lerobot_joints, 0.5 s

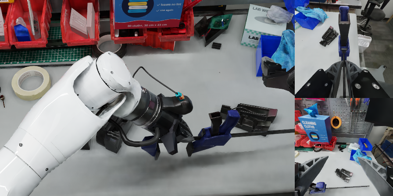R joints -22 -23 58 -106 116 59 -51, 588 -319 342, 90 4 -44, 4 -100 0, 76. L joints -5 -80 -2 -50 -50 38 -62, 545 -140 125, 6 -63 -78, -99 -11 1, 5. Camera 90 -16 901, 60 -3 -80, -6 -100 0
{"right_j1.pos": -21.7, "right_j2.pos": -23.2, "right_j3.pos": 58.2, "right_j4.pos": -105.8, "right_j5.pos": 115.8, "right_j6.pos": 59.1, "right_j7.pos": -50.6, "right_grip.pos": 100, "left_j1.pos": -5.2, "left_j2.pos": -80.0, "left_j3.pos": -2.1, "left_j4.pos": -50.1, "left_j5.pos": -50.1, "left_j6.pos": 38.4, "left_j7.pos": -61.7, "left_grip.pos": 6}

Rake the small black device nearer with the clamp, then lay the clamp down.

{"right_j1.pos": -21.7, "right_j2.pos": -23.2, "right_j3.pos": 58.2, "right_j4.pos": -105.8, "right_j5.pos": 115.8, "right_j6.pos": 59.1, "right_j7.pos": -50.6, "right_grip.pos": 100, "left_j1.pos": -3.9, "left_j2.pos": -87.3, "left_j3.pos": 0.8, "left_j4.pos": -43.6, "left_j5.pos": -50.8, "left_j6.pos": 34.2, "left_j7.pos": -61.5, "left_grip.pos": 0}
